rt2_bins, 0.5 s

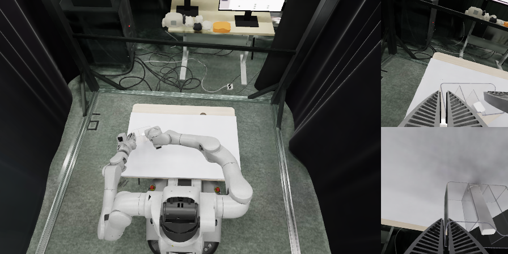R 605 247 73, 61 28 -75, -42 91 0, 6. L 550 360 99, 84 0 -54, 13 -97 20, 9. Camera -199 -25 1470, 51 0 -86, 3 -100 2

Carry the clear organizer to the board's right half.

0 128 128 128 128 128 128 252 128 128 128 128 128 128 244
